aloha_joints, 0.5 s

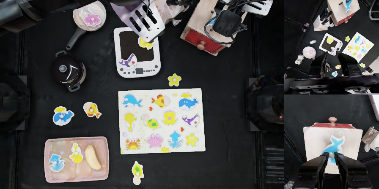R joints -47 0 15 0 77 -109, 250 -235 159, -3 -2 -100, 43 90 -3, 11. L joints 20 19 -26 5 80 -15, 190 -4 260, 18 -25 -95, -80 -59 0, 26. Camera -12 3 677, 7 -2 -100, 1 -100 2
[0.350, 0.325, -0.457, 0.079, 1.397, -0.260, 0.48, -0.815, -0.002, 0.262, -0.008, 1.338, -1.895, 0.19]

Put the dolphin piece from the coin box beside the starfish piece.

[0.350, 0.325, -0.457, 0.079, 1.397, -0.260, 0.45, -0.511, 0.053, 0.288, -0.008, 1.231, -1.729, 0.00]
